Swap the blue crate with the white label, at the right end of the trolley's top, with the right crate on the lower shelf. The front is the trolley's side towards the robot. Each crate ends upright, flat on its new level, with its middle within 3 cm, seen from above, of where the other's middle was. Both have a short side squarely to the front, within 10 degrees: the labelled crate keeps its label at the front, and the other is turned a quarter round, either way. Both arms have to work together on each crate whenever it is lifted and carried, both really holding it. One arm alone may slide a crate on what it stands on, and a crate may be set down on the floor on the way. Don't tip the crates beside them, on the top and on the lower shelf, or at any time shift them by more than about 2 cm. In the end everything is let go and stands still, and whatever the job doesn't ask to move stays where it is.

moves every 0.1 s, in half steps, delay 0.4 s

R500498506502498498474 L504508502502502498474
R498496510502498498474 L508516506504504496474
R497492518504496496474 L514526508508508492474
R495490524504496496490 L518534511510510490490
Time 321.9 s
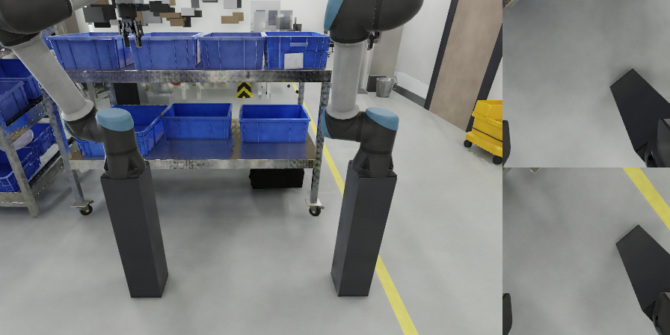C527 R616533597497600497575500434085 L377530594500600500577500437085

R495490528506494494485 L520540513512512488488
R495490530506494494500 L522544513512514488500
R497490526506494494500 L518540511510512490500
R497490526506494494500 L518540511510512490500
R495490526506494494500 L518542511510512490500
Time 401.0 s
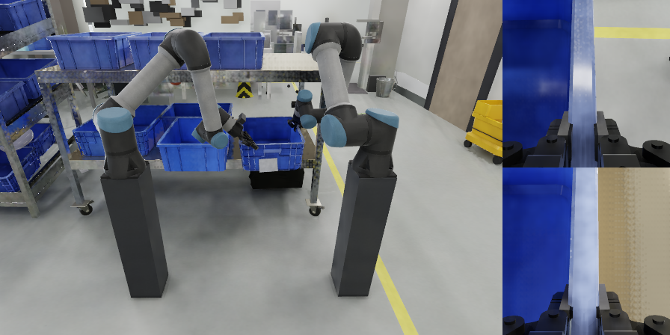C527 R568651676499582558600500502010 L508649605573568501501500400011

R502508516 L504510516
R502508514 L504510514
R502506514 L504508514
R500506512 L502508512
R500506512 L502508512
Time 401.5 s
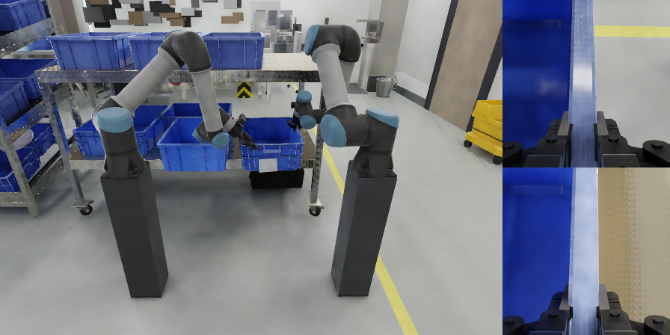C527 R568653679499582558600500502010 L508651608573568501501500400011

R500506510 L502508510
R500506510 L502506510
R500506508 L502506510
R500506508 L502506510
R502506508 L502506510
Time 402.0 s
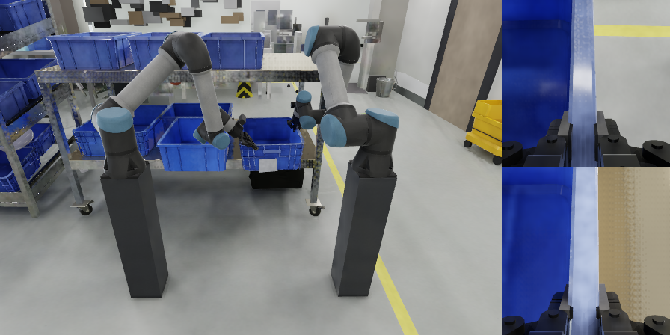C527 R568654681499582558600500502010 L508652609573568501501500400010

R502506508 L502506510
R502506508 L502506510
R500506508 L502506510
R500506508 L502508510
R500506506 L502506508
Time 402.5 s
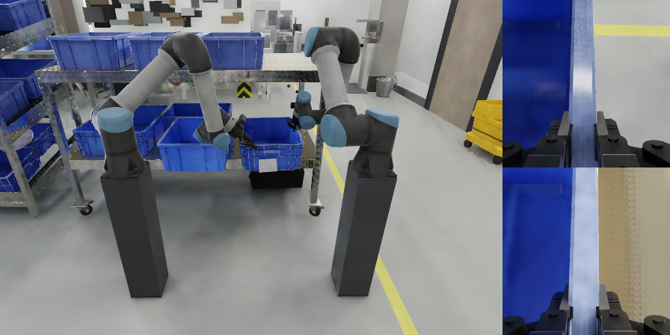C527 R568654682499582558600500502010 L508652610573568501501500400010

R502506504 L502506506
R502504502 L502504504
R502504502 L502504504
L502502502
hold
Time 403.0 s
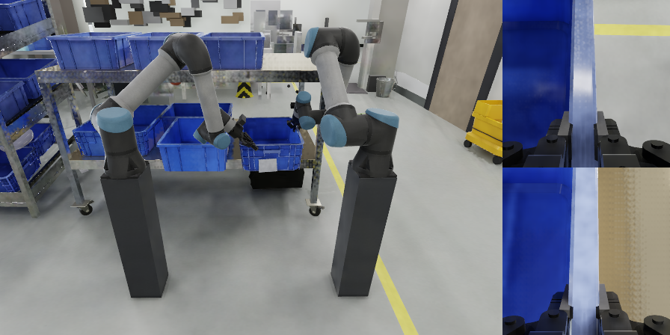C527 R568655683499582558600500502010 L508653611573568501501500400010

hold
hold
hold
R500500498500500500540
R500500498500500500540
R500500498500500500540
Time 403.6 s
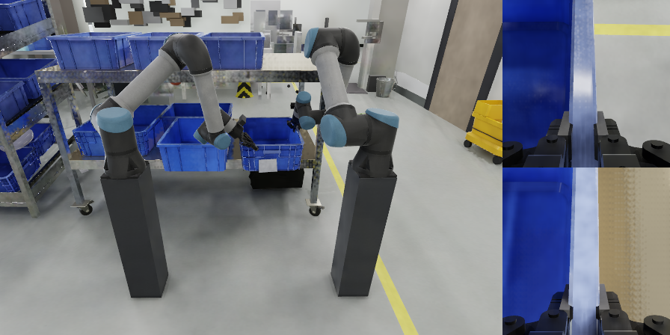C527 R568655683499582557600500502010 L508653612573568501501500400010

R500500498500500500540
R500500500500500500540
R500500500500502500529
R500500500500502500515
R500500500500502500509
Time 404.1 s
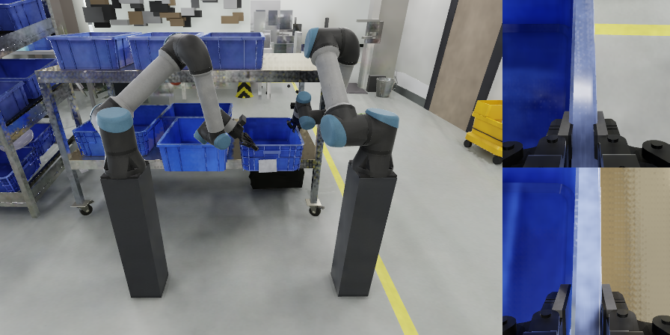C527 R569655683499582557600500502031 L508653612573568501501500400010

R498500500500500500505
hold
hold
hold
hold
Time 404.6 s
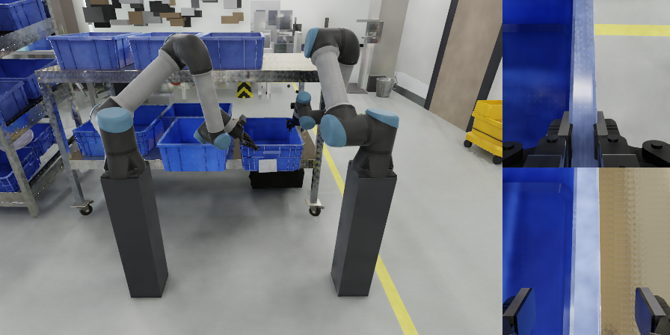C527 R569655683499582557600500502059 L508653612573568501501500400010

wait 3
R500496500 L502498508
R502494500504500500500 L502498514
R502490498 L505496526
R502486498508500500500 L507496536
R502484496510500500500 L509494544
R502482496510500500500 L509494548
R502484498510500500500 L507496540
R500484496508502500500 L507498542
R500484498508502500500 L507500542
R500484496508502500500 L509502546
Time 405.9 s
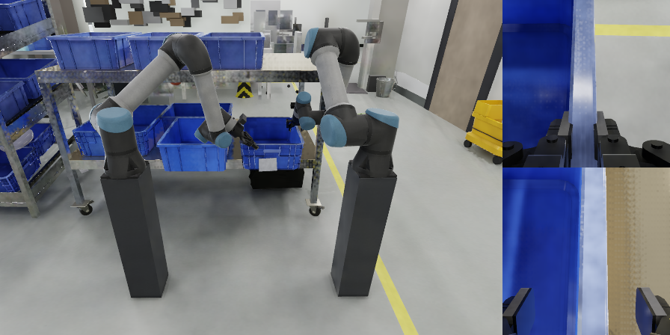C527 R568654683499581559600500502059 L509653615573568501501500400010

R502482496510500500500 L509502550
R502482496510500500500 L509502550
R502482496510500500500 L508502552
R502482496510500500500 L508504552
R502482496510500500500 L508504552
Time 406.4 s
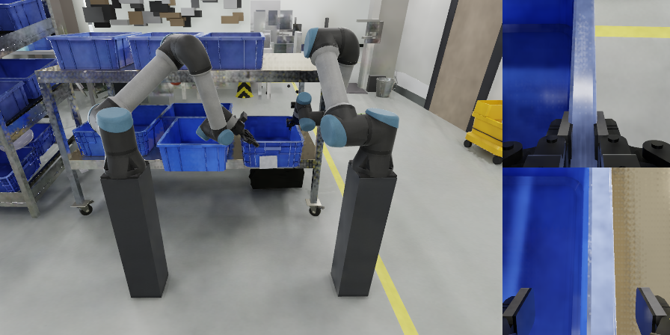C527 R568652682499578563600500502059 L510652622573568501501500400010

R502482496510500500500 L508504552
R502484496510500500500 L508504552
R500484496508502500500 L508502552
R500484496508502500500 L508502552
R500486494508502500500 L508502552
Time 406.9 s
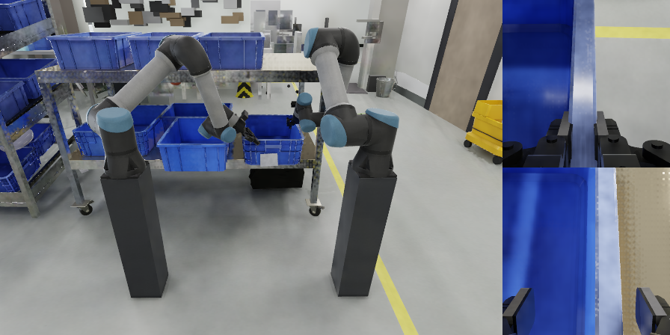C527 R568650682499575567600500502059 L511652630573568501501500400011

R502486494508500500500 L508502552
R502486494508500500500 L508504552
R502486496508500500500 L508504552
R502486496506500500500 L508504552
R502488496 L506502552
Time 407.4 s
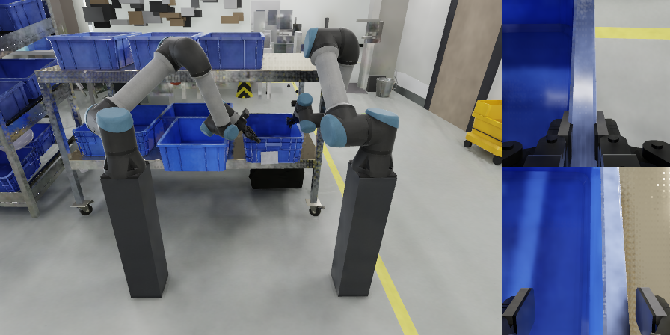C527 R568648682499572569600500502059 L512652636573568501501500400010

R502488496506500500500 L506502552
R502488496 L506502554
R502486496506500500500 L506502554
R502486496506502500500 L506502554
R502486496506502500500 L508504552
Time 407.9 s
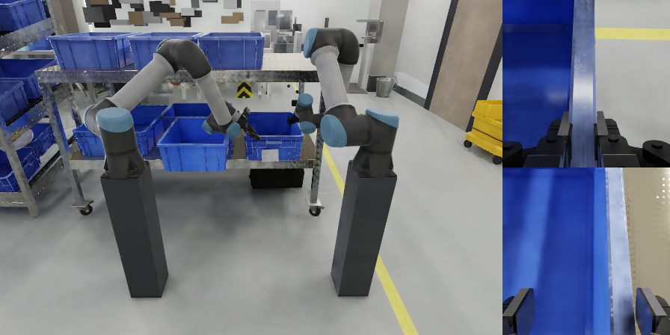C527 R568646681499570572600500502059 L513652644573568501501500400010

R502484496506502500500 L508504552
R500484496506500500500 L508504552
R500486496 L506502552
R498484496506500500500 L506502552
R498484496 L506502552
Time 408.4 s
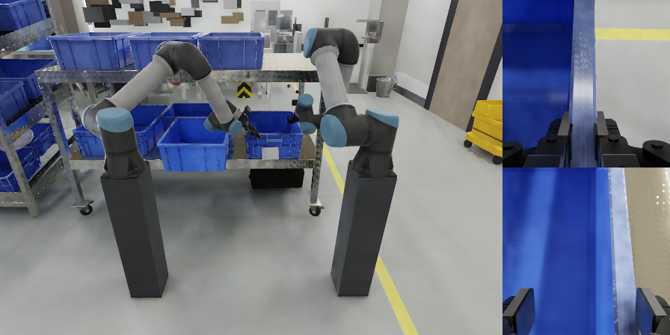C527 R568645681499568573600500502059 L514652652573568501501500400010

R496484496 L506502552
R496484496506502500500 L506502554
R498482496 L506502554
R498482496506502500500 L506502552
R496482494 L506502552
